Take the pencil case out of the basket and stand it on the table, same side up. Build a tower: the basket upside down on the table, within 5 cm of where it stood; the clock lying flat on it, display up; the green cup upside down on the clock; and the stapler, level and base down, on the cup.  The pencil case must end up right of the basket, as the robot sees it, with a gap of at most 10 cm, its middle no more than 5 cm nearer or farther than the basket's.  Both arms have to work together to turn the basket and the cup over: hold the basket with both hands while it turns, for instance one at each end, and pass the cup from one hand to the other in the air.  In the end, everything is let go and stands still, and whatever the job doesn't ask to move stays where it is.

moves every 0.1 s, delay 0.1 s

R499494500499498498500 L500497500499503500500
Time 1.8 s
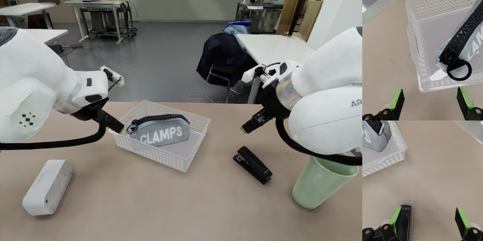C539 R556596367479585548578485560083e605485245 L448600366519587546585509447083e400486247

R499488500499496497500 L500495500498506501500
R491480501497491494481 L500488499497511501500
R483479502497488491481 L501484499496515501500
R472486505496487491483 L500485501495516500460
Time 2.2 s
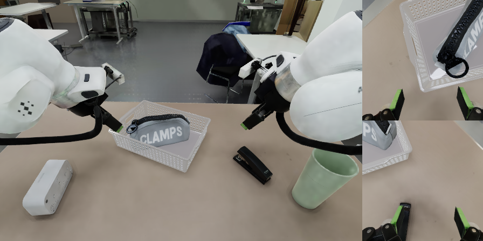C539 R554591367481587545571481568076e605485244 L448597366522588542577510438083e397486247

R467494507496488491492 L499489504495515500460
R473501506496491494500 L500494504497511499460
R473499507497491494500 L500498507498512499460
R471497506497489493500 L499502510498514499460
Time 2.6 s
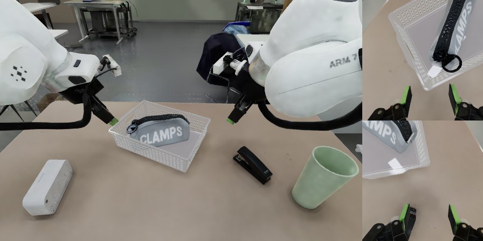C539 R542589369484591537556478579064e602485250 L448593367530590532563506423056e393487248

R470498505497490494500 L498502512497512499460
R470499507496490495500 L499501512497512499469
R471499507496488494500 L500501512497514499478
R470498505496490495500 L498502512498512498487
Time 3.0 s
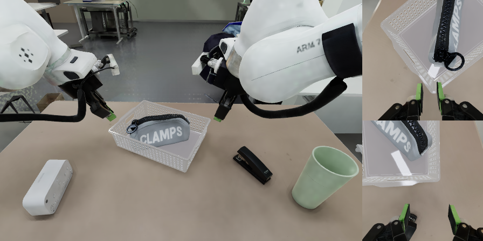C539 R530588371486594531541477588064e598486258 L447594371535591523548503412018e394487254

R470498507496490495500 L498502513498512498500
R471498507496488494500 L499503512498513498500
R470498505496490495500 L499502512498512498500
R470498507496490495500 L499501514499512497500
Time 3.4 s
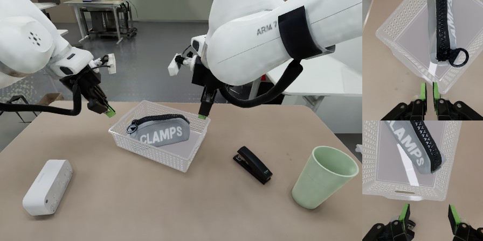C539 R517588373489597523524480595064e592489267 L446595376541590513531500405010e398488262

R470498507496488495500 L499502512499514496500
R470498506496490496500 L497502512498512497500
R470499506496490496500 L498502513498512497500
R470498507496488495500 L500501514499514496500
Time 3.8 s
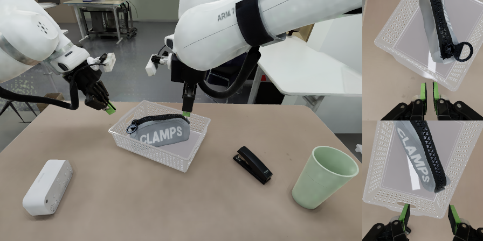C539 R505588375492598516508484598064e585493277 L445596381545589504513497401010e404489270

R473498505496490496500 L497501512499511496500
R473499507496490497500 L497502514499512496500
R475499506496489497500 L499501513500514495500
R477498504497492498500 L498502512499511496500
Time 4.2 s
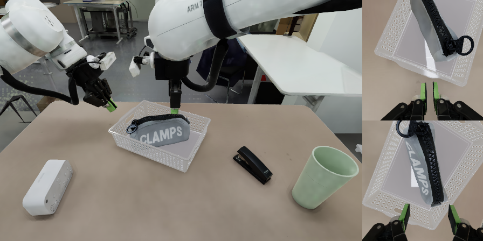C539 R494588377495599510491490599064e579499285 L444597385550586494494497400010e410493278

R482503504497493497500 L498502513499511495500
R488504504497492498500 L500500511500513494500
R487504503497493498500 L497501512500511495500
R490505503498494498500 L498502511500509496500
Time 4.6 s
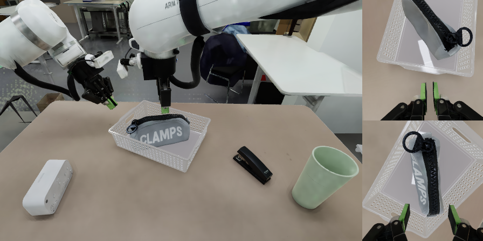C539 R486589378497600505480495598064e573505291 L443598390554583485477497403010e414498288

R494505501498495498500 L501500509500509495500
R494505501498496499500 L498501510499508495500
R495504502498496499500 L498501509500506497500
R497504501499497499500 L501499505500505498500
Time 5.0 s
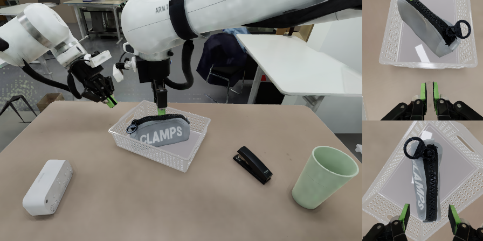C539 R484592378499600502473498596064e570510294 L442599394556580478466499406010e416504296

R498505501499497499500 L501499503500504498500
R499507501499497500500 L498501504500504498500
R500505501 L500501504500503498500
L501499502
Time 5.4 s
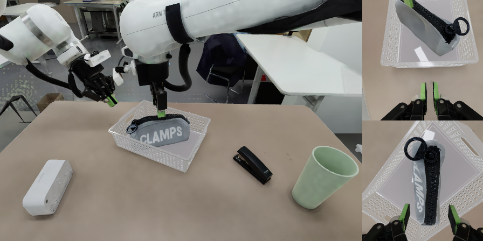C539 R483594378500600500469500595064e569511296 L442599395557578475460500408010e416506299

hold
hold
hold
hold
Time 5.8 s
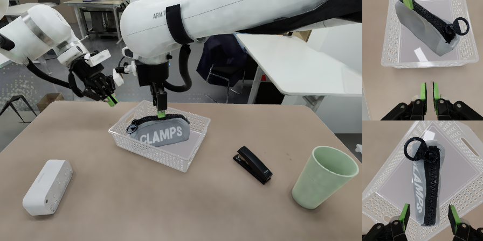C539 R483594378500600500469500595064e569512296 L442599395557578474459500409010e416507300

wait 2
R500509500
R500518500
R500531501
R499536502500501500500
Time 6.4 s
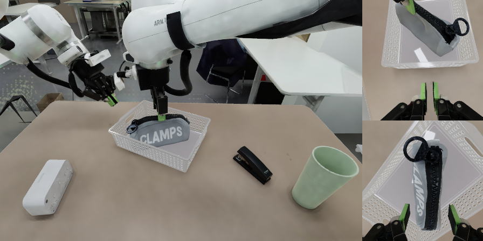C539 R483599378499600499469500595064e569512296 L442598395557578474459500409010e416507300

R500524502
R499513502
R500506501
R500508501500501499460
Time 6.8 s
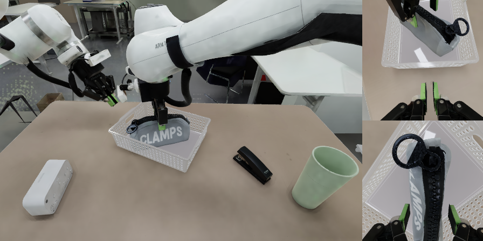C539 R483608378499600499470500595064e568514298 L442598395557578474459500409010e415507300

R500507502501501499460
R500502502501500499460
R499500501501500500460
R500500500500500500460
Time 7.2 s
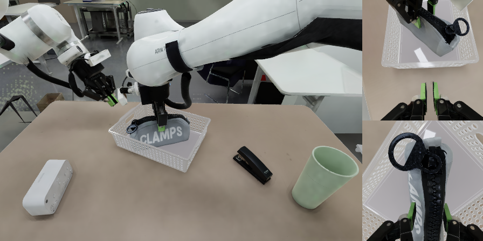C539 R483610378500600500470500595039e568515299 L442598395557578474459500409010e416507300

R501500500500500500465
R501500500500500499473
R501501501500500499474
R500493501500500500474
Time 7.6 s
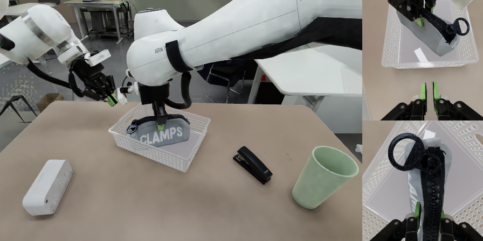C539 R483610378500600500470500595026e568514298 L442598395557578474459500409010e416507300

R500485501
R500466500
R500453498
R499448498
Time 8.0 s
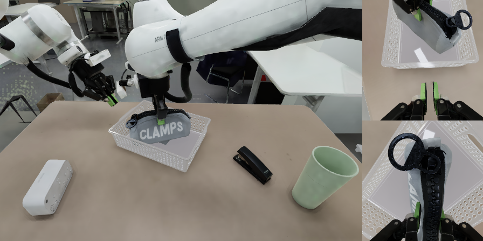C539 R483601379500600500470500595026e569513297 L442598395557578474459500409010e416507300

R499452499
R499466500
R499475500
R499490499
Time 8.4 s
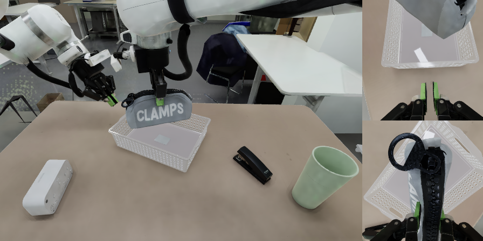C539 R483584379500600500470500595026e569511295 L442598395557578474459500409010e416507300

R499496500
R499500499
hold
R498499500
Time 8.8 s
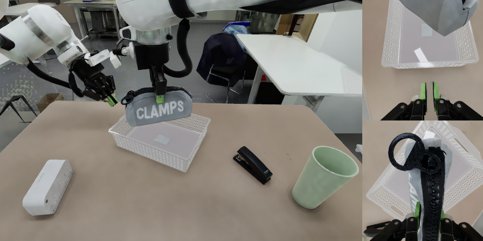C539 R483582379500600500470500595026e569511295 L442598395557578474459500409010e416507300

R498499500
hold
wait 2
R507500494500501500490
R514500488500503500490
